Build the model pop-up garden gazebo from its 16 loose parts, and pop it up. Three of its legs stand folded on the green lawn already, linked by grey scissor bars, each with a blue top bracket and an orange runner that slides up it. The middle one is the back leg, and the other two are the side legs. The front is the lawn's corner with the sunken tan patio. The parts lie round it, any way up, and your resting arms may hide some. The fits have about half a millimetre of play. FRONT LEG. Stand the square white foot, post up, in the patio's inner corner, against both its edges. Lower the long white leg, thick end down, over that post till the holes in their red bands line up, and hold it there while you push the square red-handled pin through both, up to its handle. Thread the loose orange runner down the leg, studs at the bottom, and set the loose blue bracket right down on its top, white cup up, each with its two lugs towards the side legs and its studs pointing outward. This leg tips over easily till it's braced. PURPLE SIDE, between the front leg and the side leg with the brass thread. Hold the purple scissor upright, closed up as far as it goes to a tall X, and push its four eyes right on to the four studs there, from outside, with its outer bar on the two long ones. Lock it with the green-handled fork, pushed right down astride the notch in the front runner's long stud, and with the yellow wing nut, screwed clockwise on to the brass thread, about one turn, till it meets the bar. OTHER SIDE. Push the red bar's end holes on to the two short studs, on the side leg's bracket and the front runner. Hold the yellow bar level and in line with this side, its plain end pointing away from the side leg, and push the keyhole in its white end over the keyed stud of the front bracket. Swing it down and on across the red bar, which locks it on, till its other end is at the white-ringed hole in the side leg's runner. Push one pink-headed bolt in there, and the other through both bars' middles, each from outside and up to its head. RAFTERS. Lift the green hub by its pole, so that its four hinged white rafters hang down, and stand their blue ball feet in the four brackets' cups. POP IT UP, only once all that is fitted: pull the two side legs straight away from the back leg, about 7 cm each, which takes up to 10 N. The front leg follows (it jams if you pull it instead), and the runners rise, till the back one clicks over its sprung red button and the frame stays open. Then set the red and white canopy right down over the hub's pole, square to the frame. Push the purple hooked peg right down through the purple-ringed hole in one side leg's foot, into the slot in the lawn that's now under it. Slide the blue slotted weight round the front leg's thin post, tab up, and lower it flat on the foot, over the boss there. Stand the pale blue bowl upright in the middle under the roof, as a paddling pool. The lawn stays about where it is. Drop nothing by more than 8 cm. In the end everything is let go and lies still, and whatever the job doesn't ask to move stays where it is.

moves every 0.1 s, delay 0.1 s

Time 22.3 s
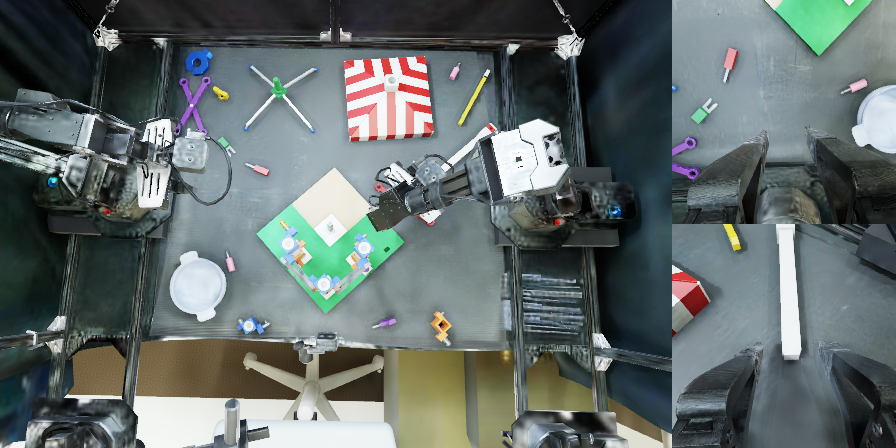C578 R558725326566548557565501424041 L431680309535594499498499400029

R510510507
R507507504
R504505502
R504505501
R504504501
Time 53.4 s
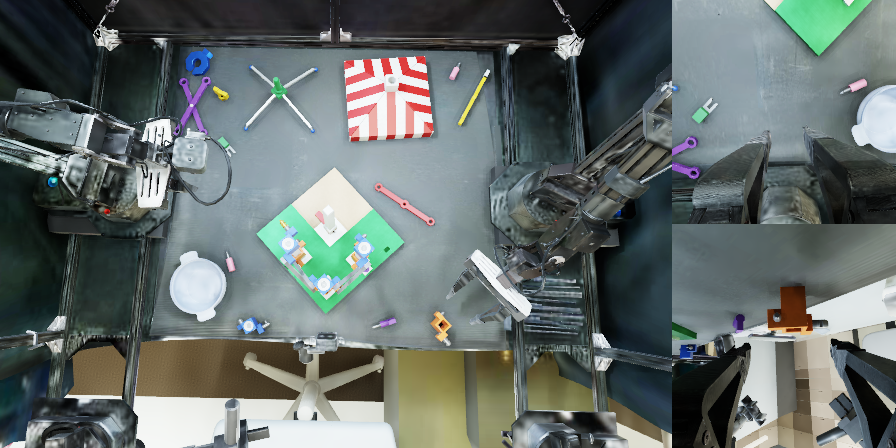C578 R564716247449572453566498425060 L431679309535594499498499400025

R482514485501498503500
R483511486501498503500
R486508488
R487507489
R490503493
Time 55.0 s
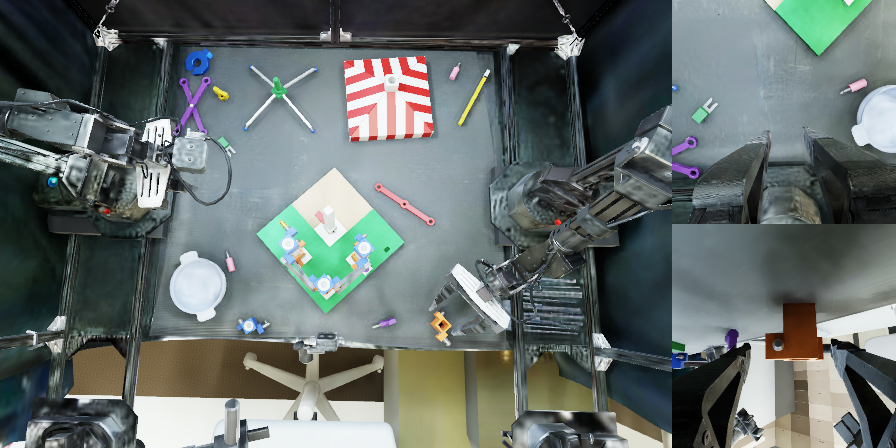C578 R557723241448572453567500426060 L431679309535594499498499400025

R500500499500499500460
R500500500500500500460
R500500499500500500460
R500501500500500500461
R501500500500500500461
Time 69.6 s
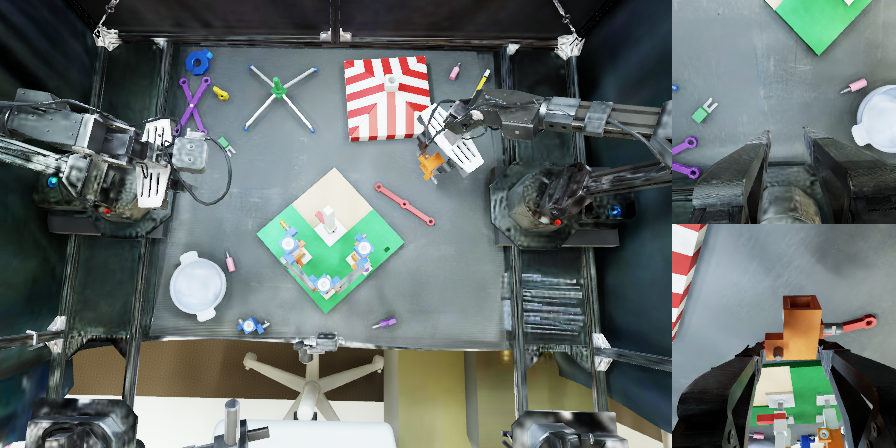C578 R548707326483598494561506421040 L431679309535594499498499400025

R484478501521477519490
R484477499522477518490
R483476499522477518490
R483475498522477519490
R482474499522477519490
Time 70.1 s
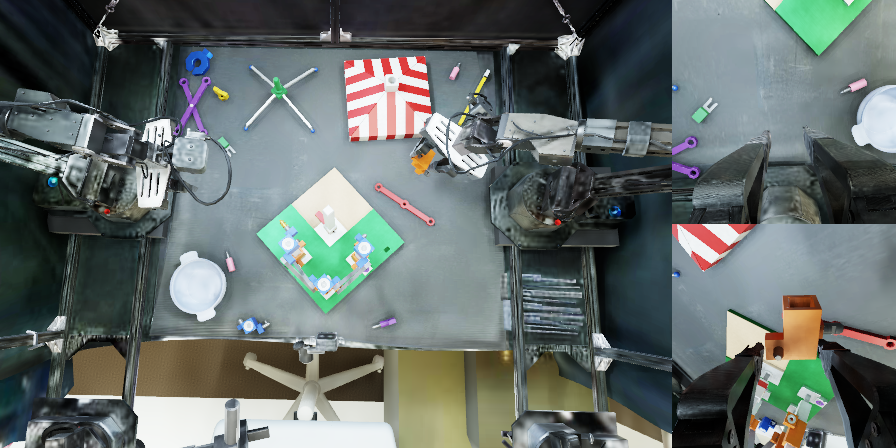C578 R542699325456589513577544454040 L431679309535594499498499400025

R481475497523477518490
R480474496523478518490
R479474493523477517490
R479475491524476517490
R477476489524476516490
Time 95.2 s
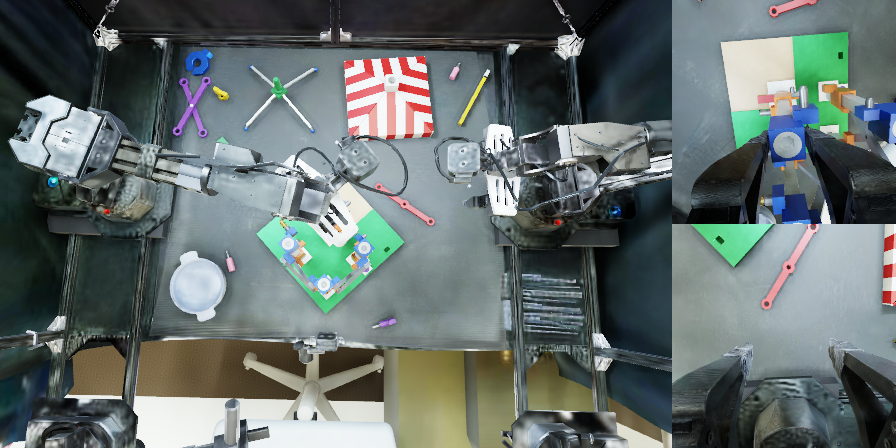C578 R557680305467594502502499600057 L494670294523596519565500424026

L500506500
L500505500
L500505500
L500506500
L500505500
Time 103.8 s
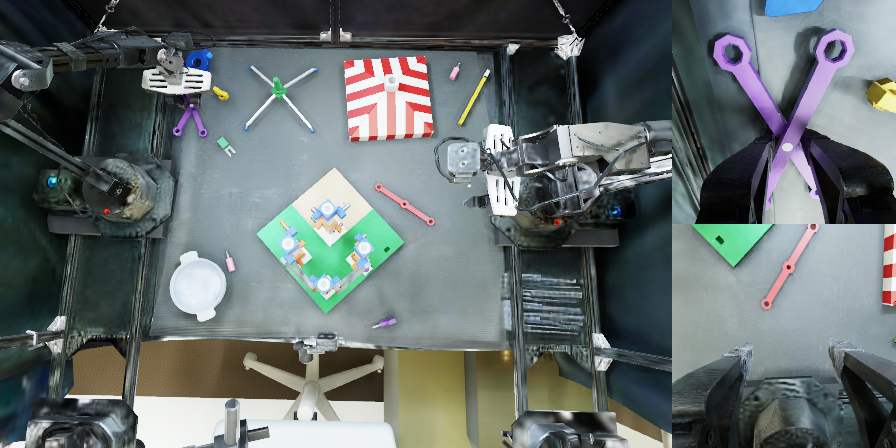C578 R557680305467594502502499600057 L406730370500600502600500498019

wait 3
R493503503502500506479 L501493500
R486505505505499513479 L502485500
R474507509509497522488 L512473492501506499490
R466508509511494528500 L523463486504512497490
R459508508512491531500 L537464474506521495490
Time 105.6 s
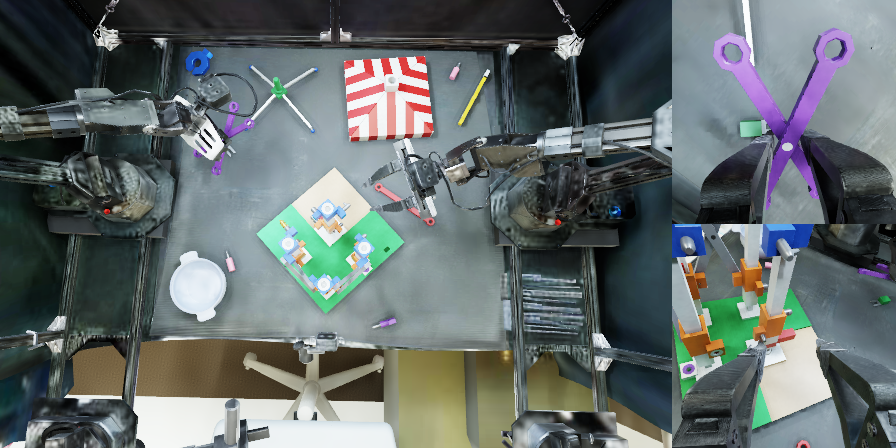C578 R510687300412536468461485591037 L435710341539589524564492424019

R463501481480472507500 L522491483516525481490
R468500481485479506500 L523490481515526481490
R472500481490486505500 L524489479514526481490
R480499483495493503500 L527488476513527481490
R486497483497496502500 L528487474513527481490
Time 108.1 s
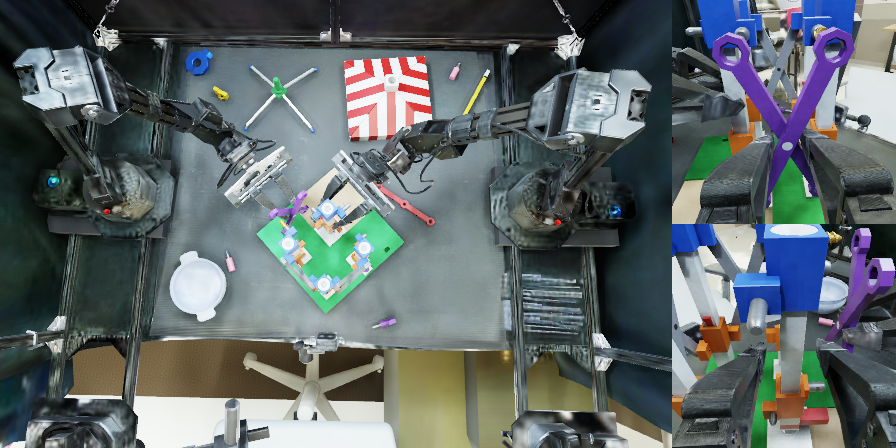C578 R492689290427516434433501575037 L478693294566498425425499434019

L503496499
L502497500
hold
hold
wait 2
R501500500501500500489 L501500499
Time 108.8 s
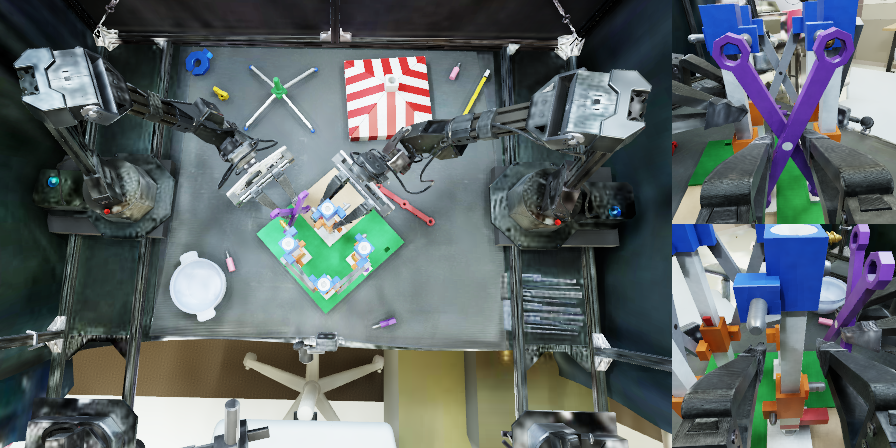C578 R492689290427516434433501575037 L478692294566498425425501434019

R502500500501500499489 L502499497
R502500500501500499487 L503500496501500500490
R502500499500500499492 L503500496502501500490
L502500497
R502501499
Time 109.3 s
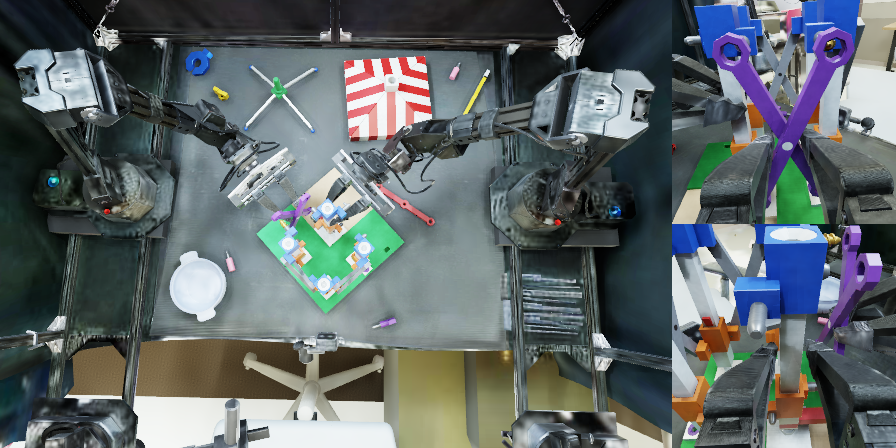C578 R492689290426517435434500575020 L479692293566498425425502434019

R502502500
R501502499
R501502500
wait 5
L501500500
L502500499500499501490
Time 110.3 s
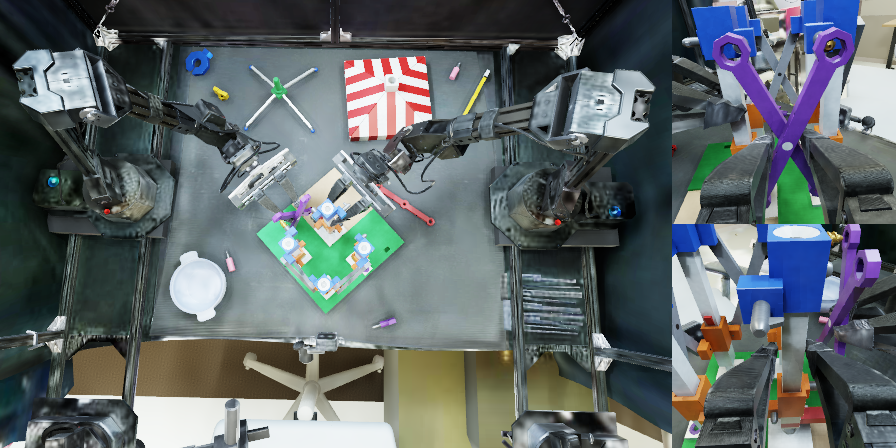C578 R492689290427518434433501575020 L480691293565499424424503435019

L502500498
L502500498500499502490
L502501498
L502500498
L503501498
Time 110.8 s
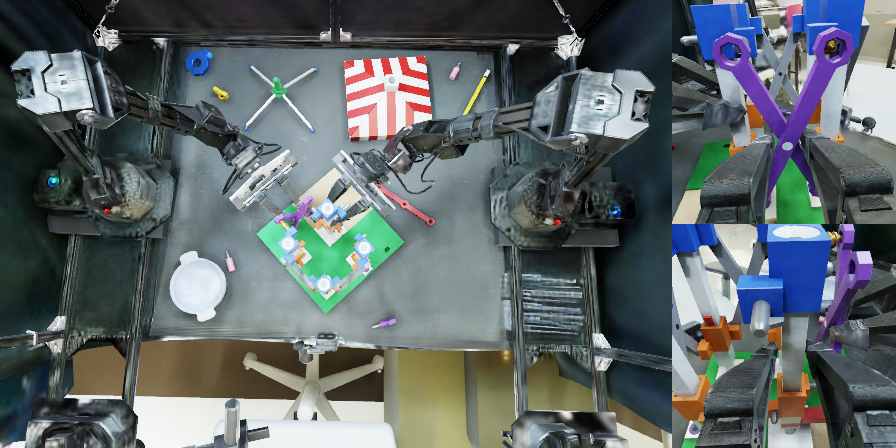C578 R492689290427518434433501575020 L480692292566500425425501434019

L503500498
L503500498
L503501498
L503501498
L503500498
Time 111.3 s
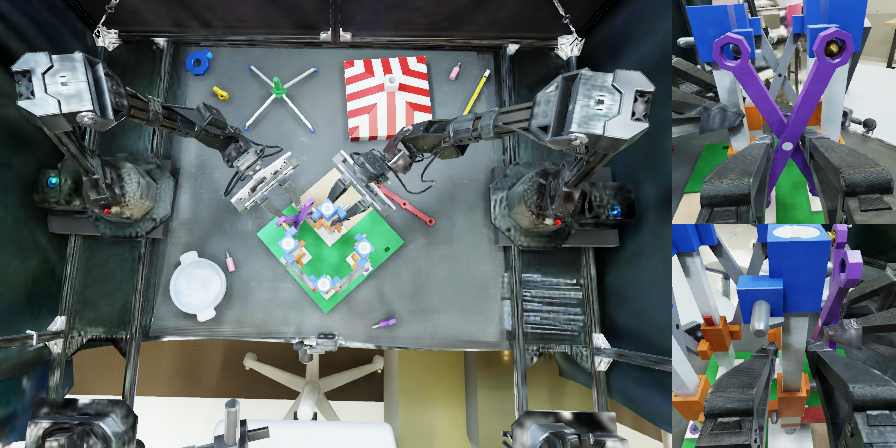C578 R492689290427518434433501575020 L481691291566500425425501434019

L504500497
L504501497
L505501497
L505501495
L506501495
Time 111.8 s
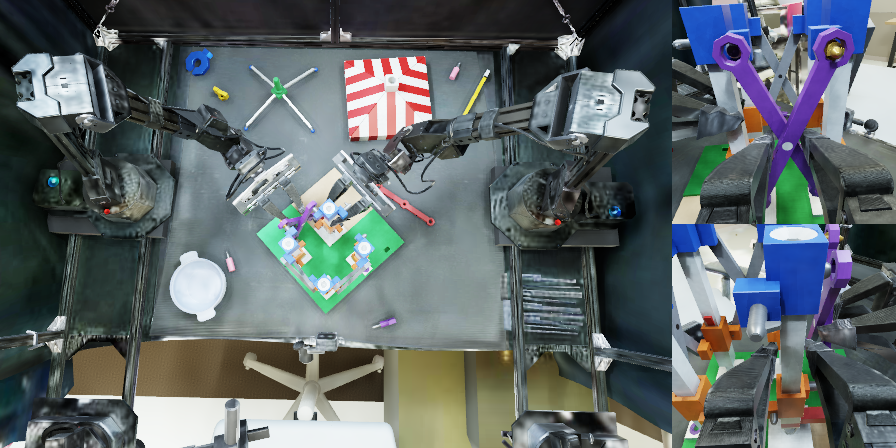C578 R492689290427518434433501575020 L482691290566501425425502434019

L500500500
L500500500
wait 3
L501500500499500499490
L501500498
L502500497
L502500497
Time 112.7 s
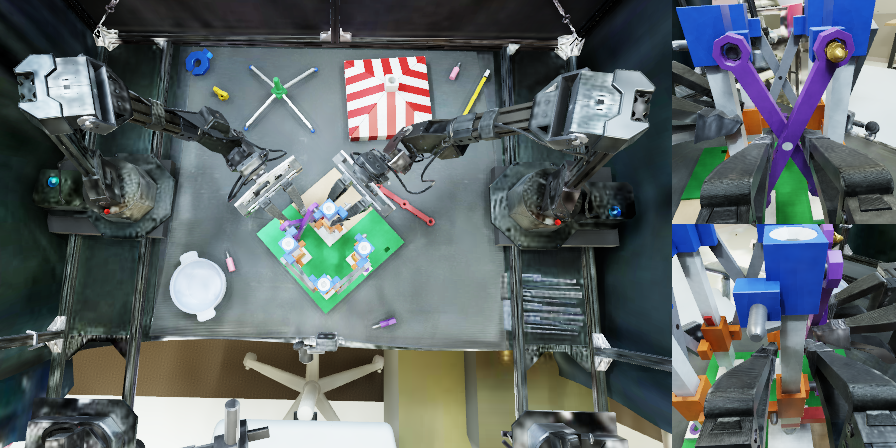C578 R492689290427517434433501575020 L483691289566500425425501434019

L504501497
L504501496
L505499495
L504500495
L504500495
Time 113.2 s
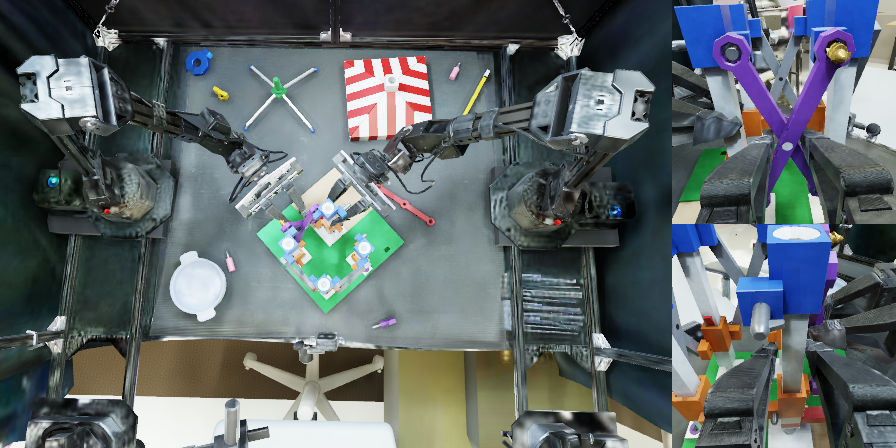C578 R492689290427517434433501575020 L484691288566500425425501434019

L504500497
L503500497
L502500497
L502500498
L502500498
L502501498
L500500500
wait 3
R500500500500499500514 L500499500500500500514
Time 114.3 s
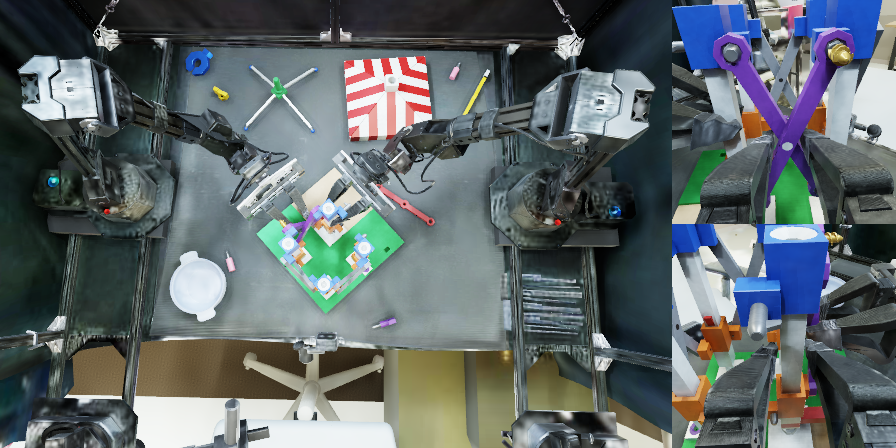C578 R492689290427517434433501575020 L484691287566500425425501434019

R500500500500499500514 L500500500500500500513
R500500500500500500509 L500499500500500499511
hold
L499502502
L500502502
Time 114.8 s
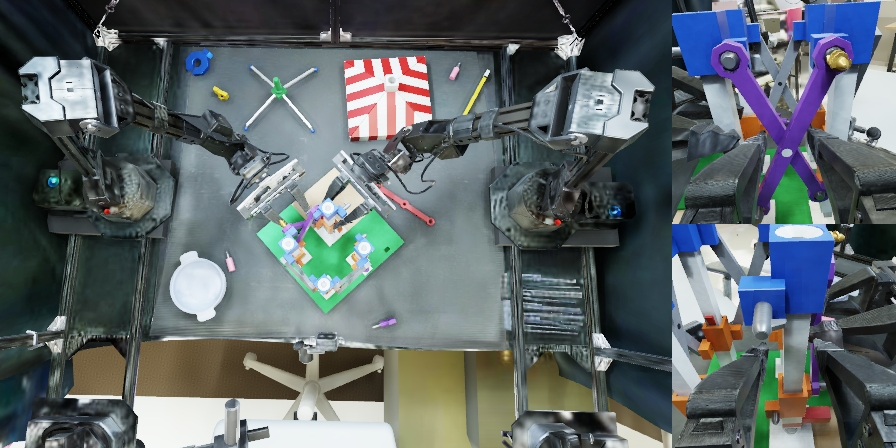C578 R493689290427518434433501574033 L484691287566499425425501434031

L499502502
R505498506 L494502507
R511496511 L490502513
R525494519505506499500 L480503525503492505511
R535490525509513499500 L472504534505485508511
R539490521514520497500 L471506534507478512506
R539493518518525496500 L473510532508473515500
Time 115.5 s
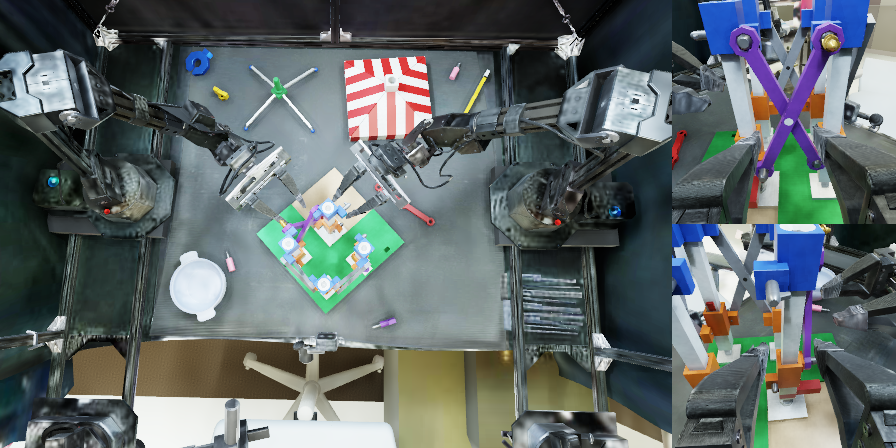C578 R501687296421523443441497581033 L478692296573506432432501426041

R542496515519527493500 L473513530507470517500
R545499513518527492500 L472515529506469517500
R548500514514525490500 L470518531503469518500
R550502516510524487500 L469519531501469519500
R550503517505522484500 L467520533497469519500
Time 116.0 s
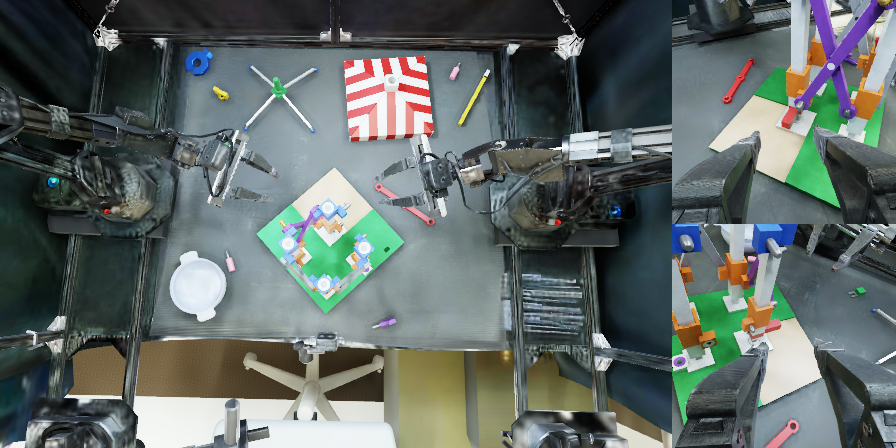C578 R519683304410541487476476594033 L467696310591530473472499404041

R550504516502520481500 L466520533493469519500
R551505511497517476500 L467521531489470519500
R550503505493516473500 L467521529487471520500
R547497496490512470500 L469520525485472519500
R544494490489509468500 L471519524483473519500
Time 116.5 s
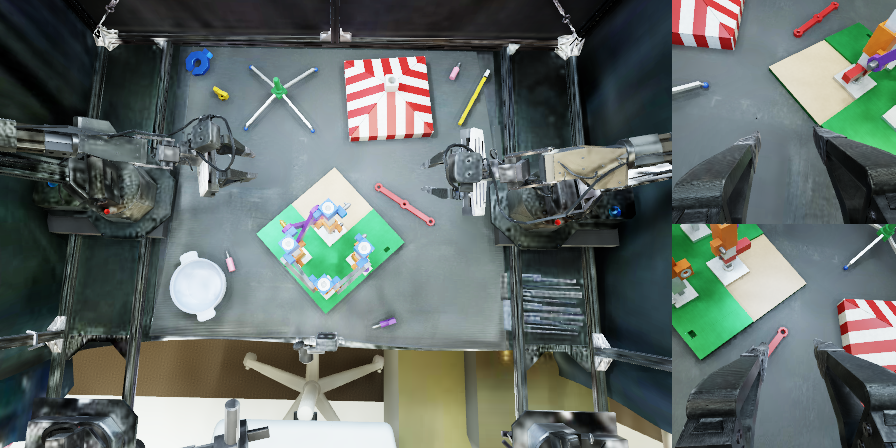C578 R541684310427568511498481598033 L453702325584553509519486403041

R538493488489506470500 L476515522482474517500
R533492487489504472500 L478512522482473516500
R523494490492503477500 L480511521481473516500
R516495493494503482500 L481509520480474515500
R507497496497501489500 L482509518479475515500
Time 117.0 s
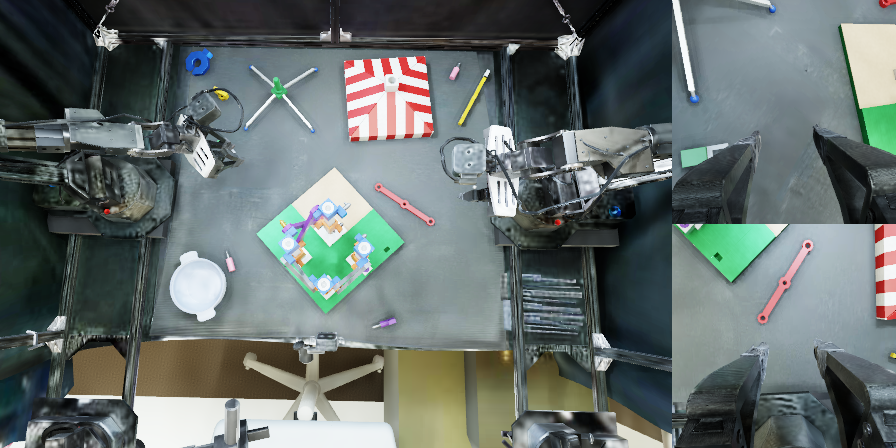C578 R556681305460592503502497600033 L442708334562576520559472424041

R502498499499500495500 L483509518478474514500
R498500502 L485508516478475513500
R497499502 L485508515477475512500
R497500502 L485507514476475511500
R497500501 L486507514476475511500
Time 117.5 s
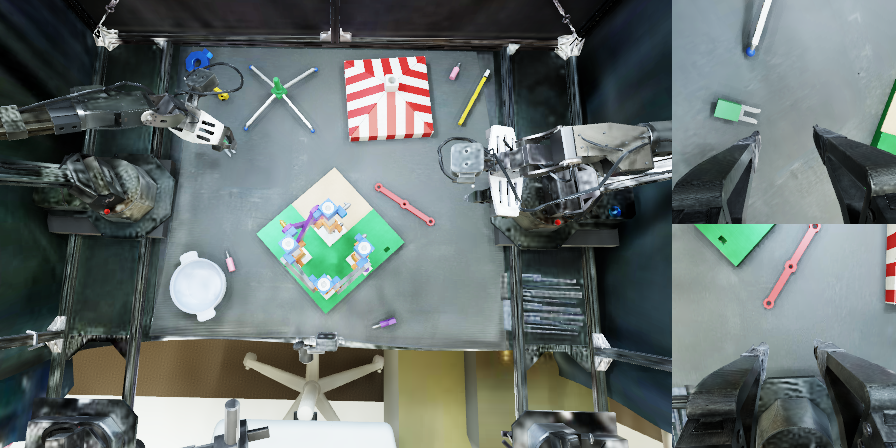C578 R558680305466594501503500600033 L434712340539592510587467463041

R498501501 L486507513475475509500
L487506513475476508500
L487506513474476506500
L488506511473476505500
L489505511473476504500
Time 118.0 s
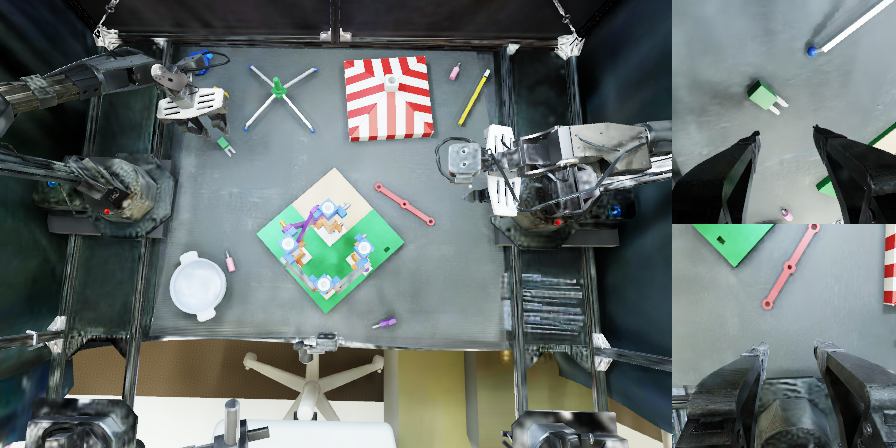C578 R557680305467594502503499600033 L428715346527595486596474509041

L489505511472477503500
L489504511472477501500
L490504510471477499500
L491503510473478498500
L492502510475480497500
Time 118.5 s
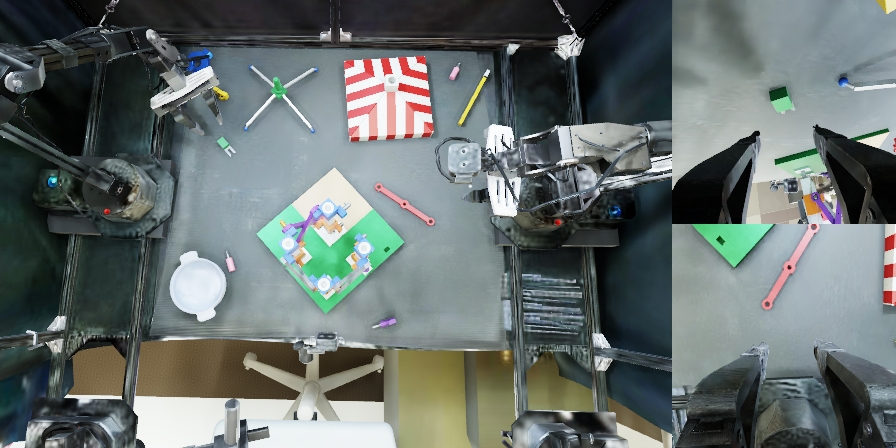C578 R557680305467594502503499600033 L423718350535585460586488549041

L494501507480485497500
L495500506485488498500
L497499502491493499500
L499499500495497500500
L500499499497499500500
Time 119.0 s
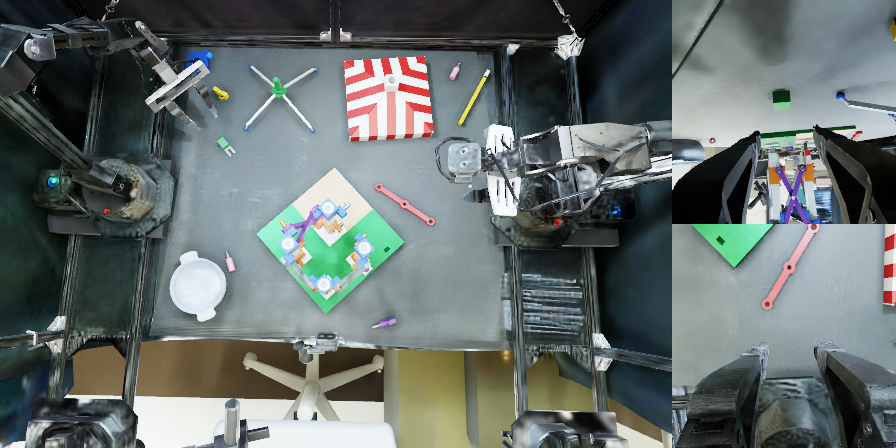C578 R557680305467594502503499600033 L421718353546573450576497565041

hold
hold
hold
hold
hold
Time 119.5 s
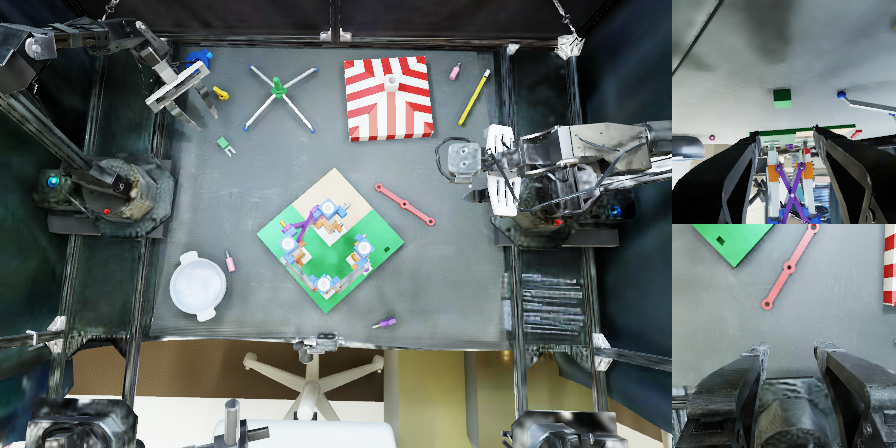C578 R557680305467594502503499600033 L421718353546572448576499565041

hold
hold
L503505497
L506511494
L510519487499499500500
L513524480
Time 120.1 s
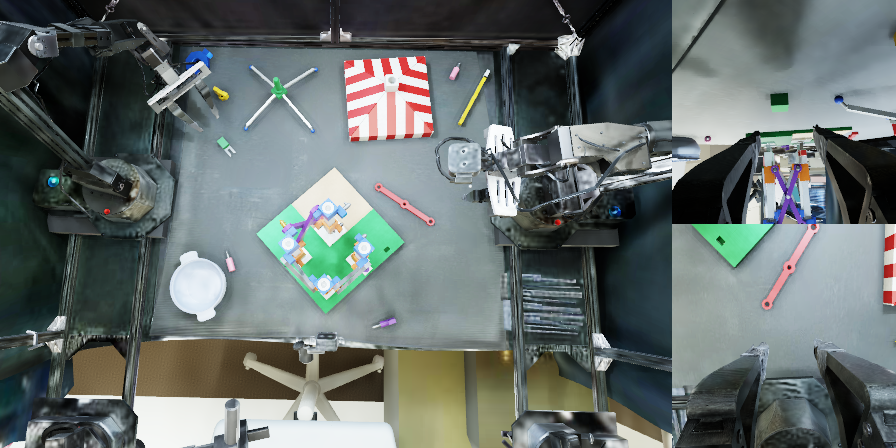C578 R557680305467594502503499600033 L422720353547572449574499567041

L513522479
L512519481
L508514484
L506510486
L502506490
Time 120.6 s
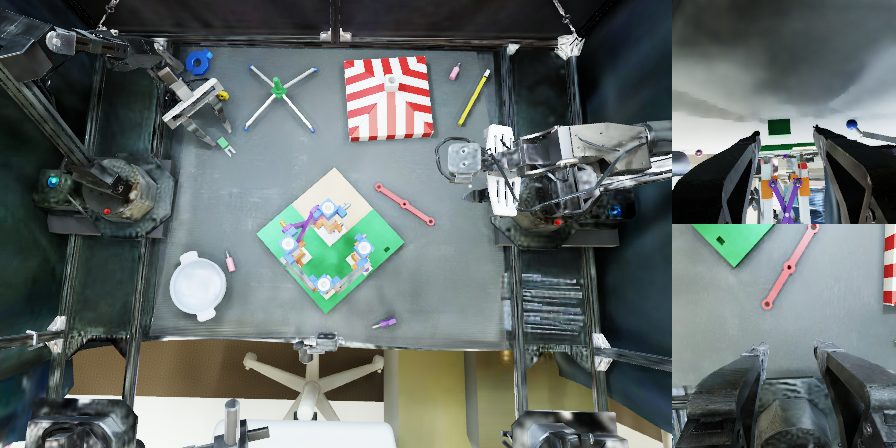C578 R557680305467594502503499600033 L427728347547572449573499568041

L501503492
L499502493
L499501493
L499501492
L499501492
L499501495
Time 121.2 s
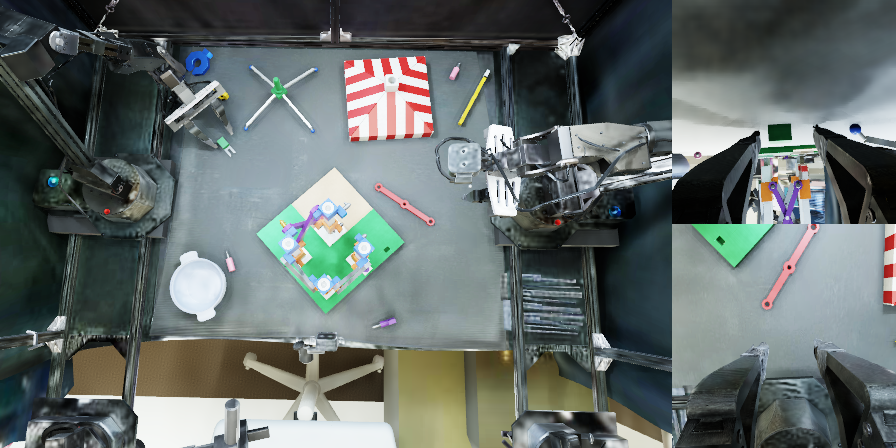C578 R557680305467594502503499600033 L428729346547572449574500568041

L499500496
L500500497
L500501497500501501460
L500500499500500501460
L499500500500500500472
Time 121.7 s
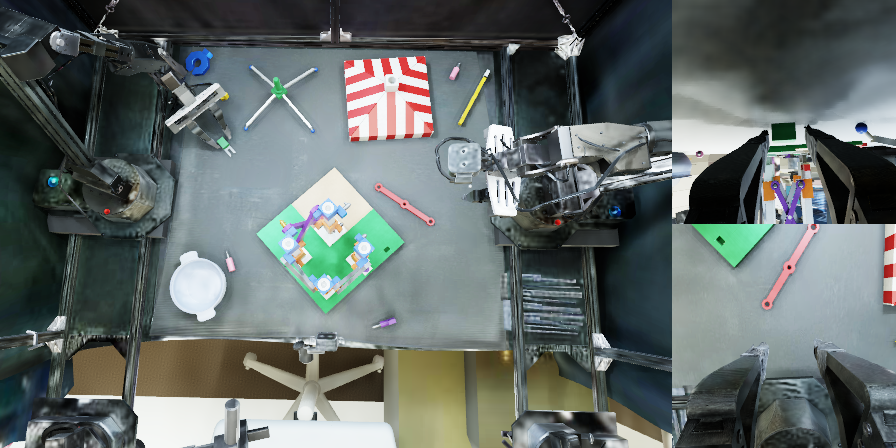C578 R557680305467594502503499600033 L428729345547571448574500567022

L499500501501500500484
L499500501500500501484
L499500501500500500484
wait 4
L500492501
L501485501
L507472496504506495490
L513463492508511491490
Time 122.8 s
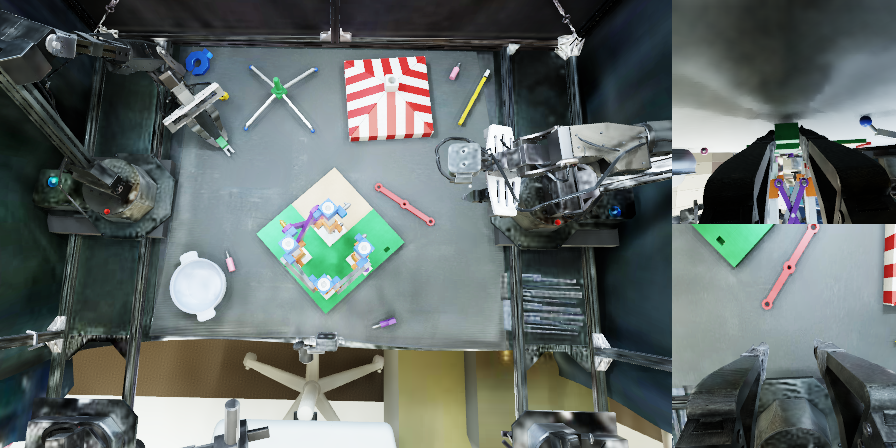C578 R557680305467594502503499600033 L427726345546572448576500565017

L519467488513518486490
L522476484515523483490
L524483483516524481490
L524485482515524481490
L524486483516523481490
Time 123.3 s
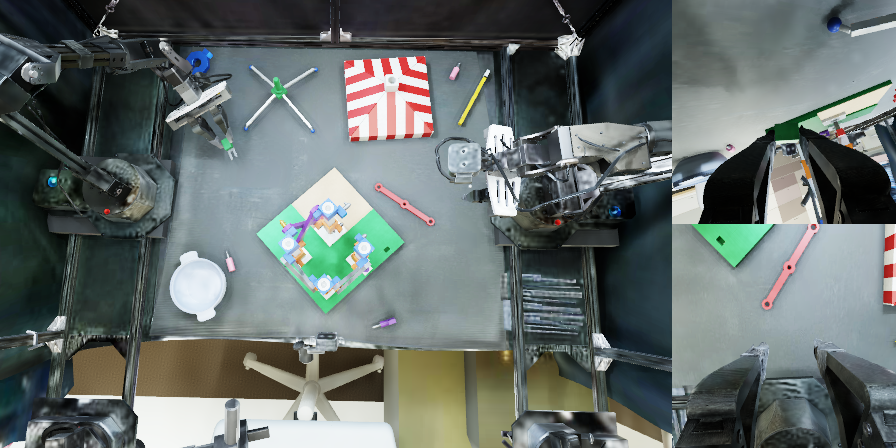C578 R557680305467594502503499600033 L434716339545572448589471536017

L525486484516523481490
L525486483516523481490
L525486484516523481490
L526486485516524480490
L526485485516524480490
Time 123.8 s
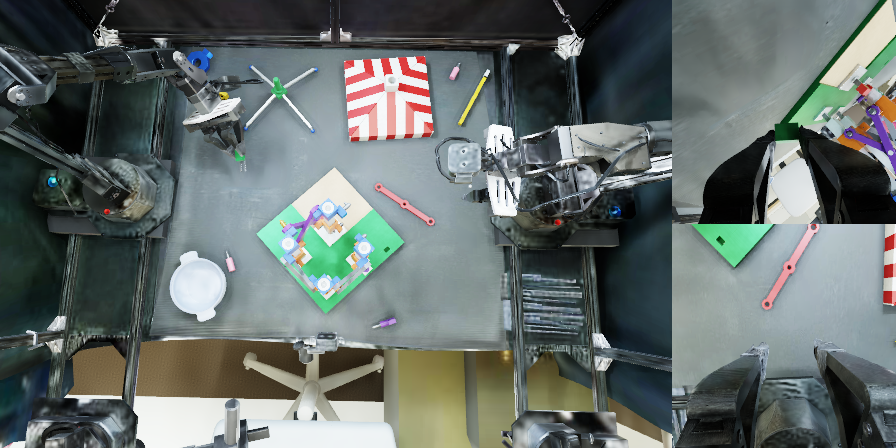C578 R557680305467594502503499600033 L443712331545572448582443492017

L527484486517524480490
L529483486517523479490
L530483487517523479490
L530482487517524479490
L530482486516524479490
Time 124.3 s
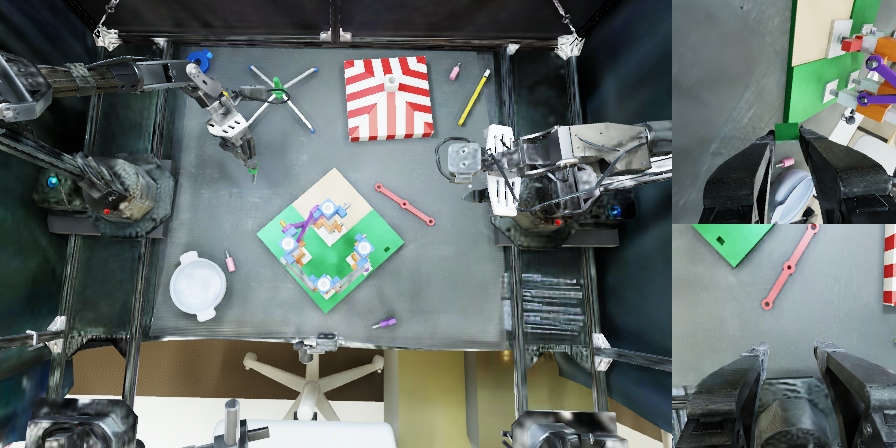C578 R557680305467594502503499600033 L452708323545573448552431449017

L530481486516524479490
L529482485516523479490
L530481485517524479490
L531480485517524478490
L530480485516524479490
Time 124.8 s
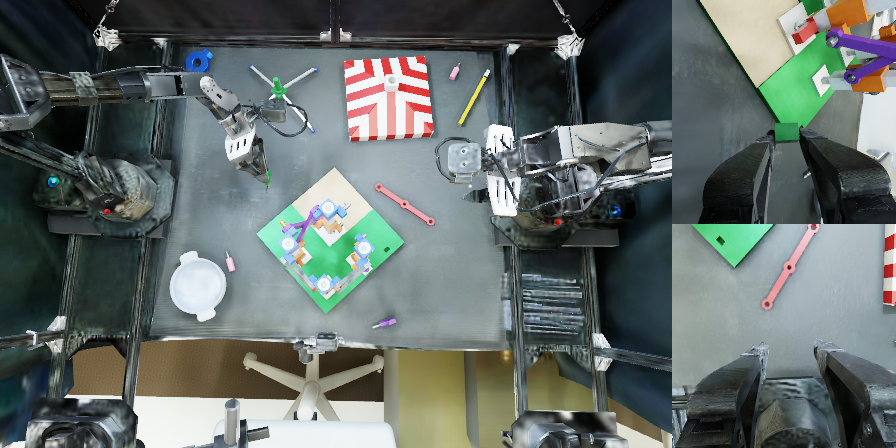C578 R557680305467594502503499600033 L462703316545573448508439421017

L530480485516524478490
L530480485516524478490
L530480484516524479490
L530481483516524479490
L530482482516524479490
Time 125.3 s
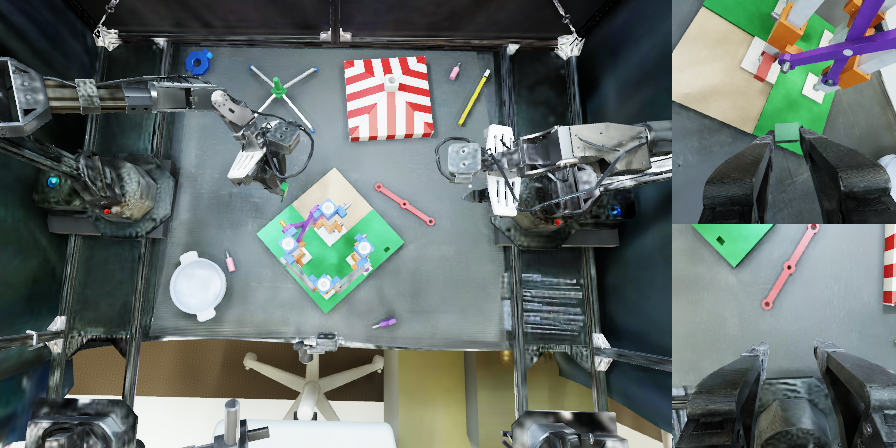C578 R557680305467594502503499600033 L472697308546572448460465415017

L530483482515523480490
L530489482513521482490
L529496481512518484490
L523502486507511489490
L519503488503506493490
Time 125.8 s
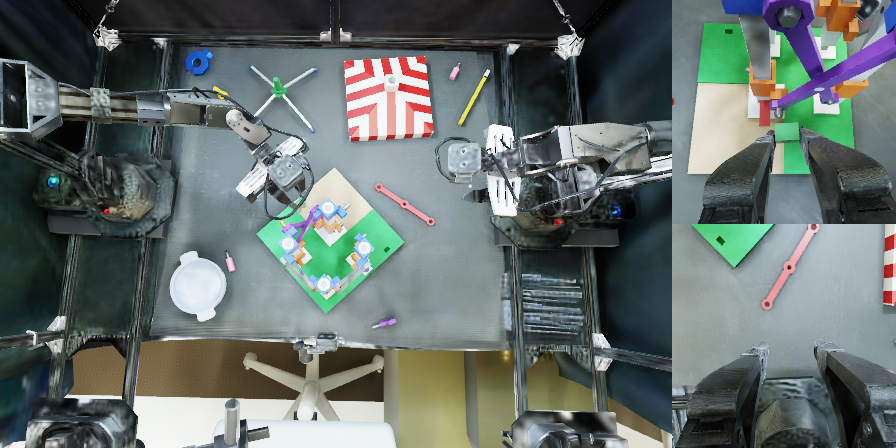C578 R557680305467594502503499600033 L481696300546572449429496430017

L514500494500501496490
L511495497499500496490
L510492498499500496490
L508492498499499497490
L508492498
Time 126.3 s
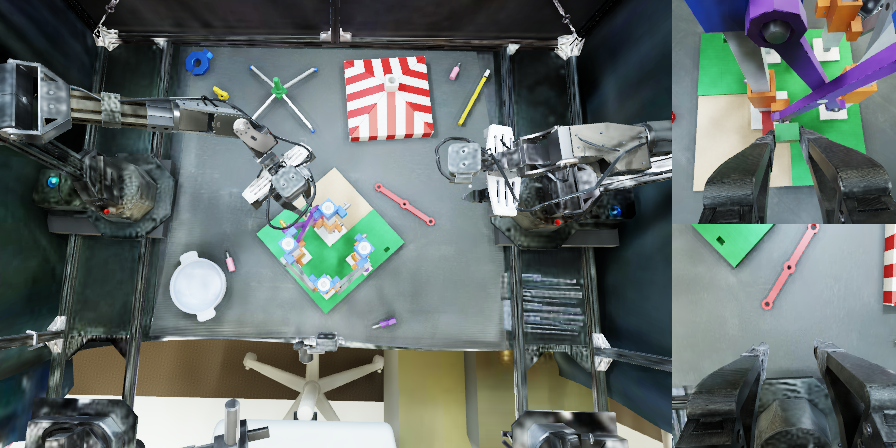C578 R557680305467594502503499600033 L483698298547572449426500433017

L507492498
L506493499
L504495499
L503497500
L501499500
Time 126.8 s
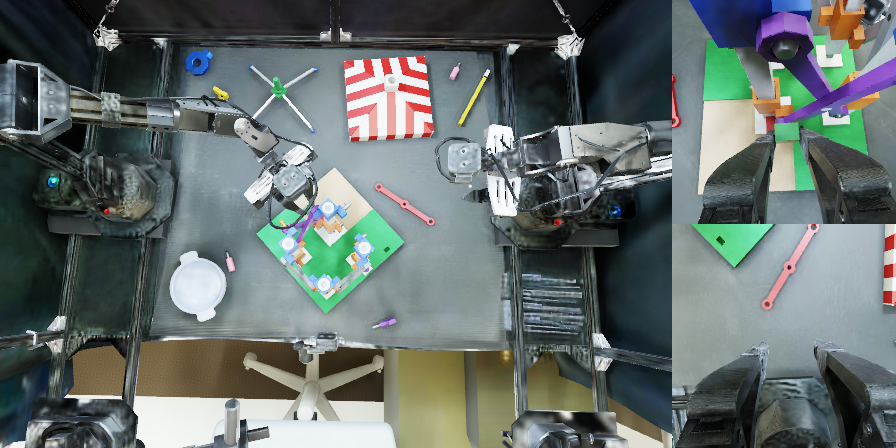C578 R557680305467594502503499600033 L485696298548571448427501432017

hold
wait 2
L501503499503501503490
L502505498506501506490
L501507496508502508490
L500509496509502509490
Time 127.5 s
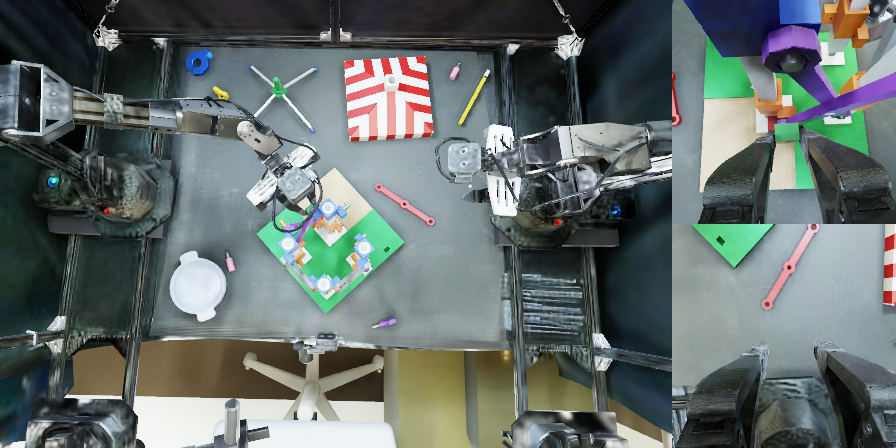C578 R557680305467594502503499600033 L486697298545575451427500432017

L500506499507502506490
L500504500504501503490
L499502501
L499502502
L499501501
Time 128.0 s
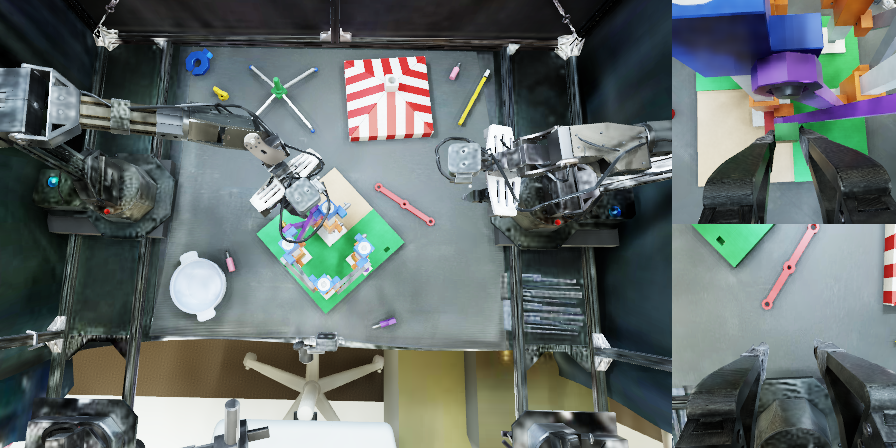C578 R557680305467594502503499600033 L486698297540580456426500433017

hold
L500502501
L500503500501500501490
L500506500502500502490
L500506500502500502490
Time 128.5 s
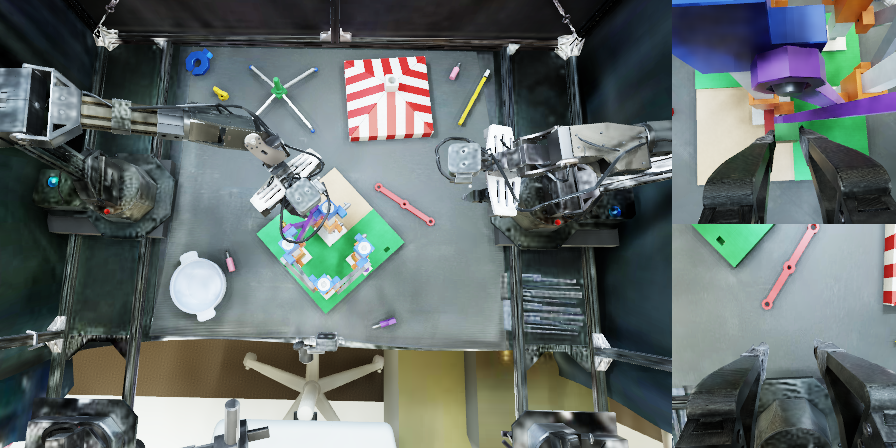C578 R557680305467594502503499600033 L485699297539581457426500433017

L500505499502500502490
L501504500502500502490
L501506500
L500508500
L500500500
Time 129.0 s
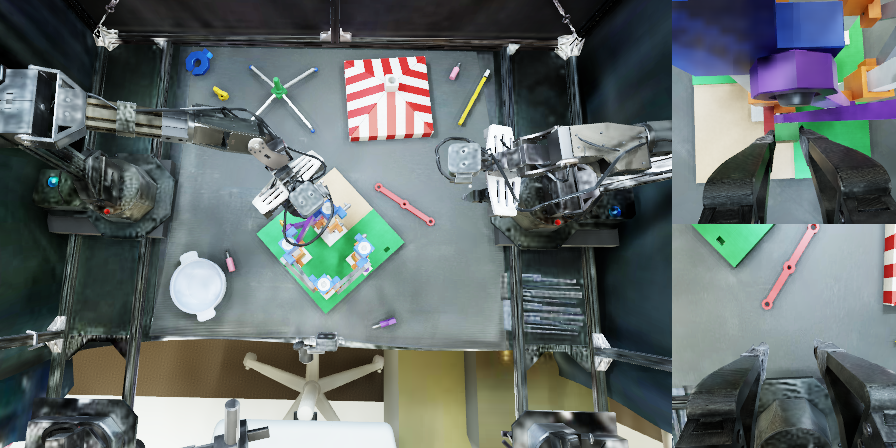C578 R557680305467594502503499600033 L486701297537583459426500433017

L500500500
hold
hold
L500500499
L500500498500499499490
L500500498
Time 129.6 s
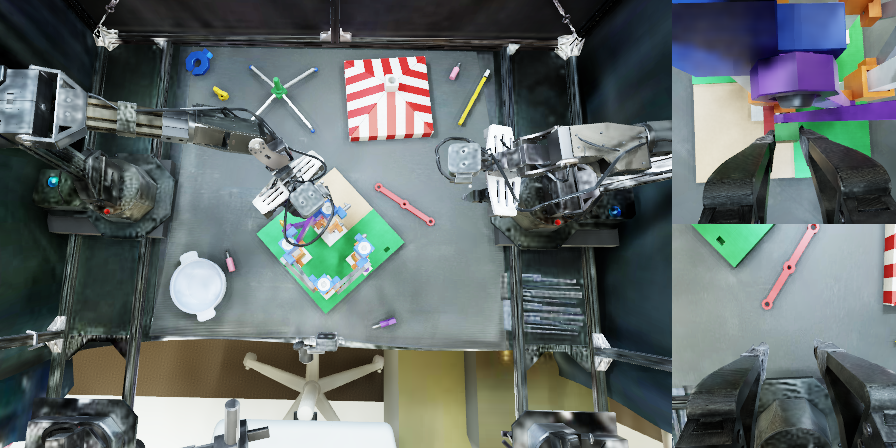C578 R557680305467594502503499600033 L486701297537583459426500433017

hold
L500500500
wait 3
L500497500
L500492500
L499490499500500500490
L499485499
L499487499
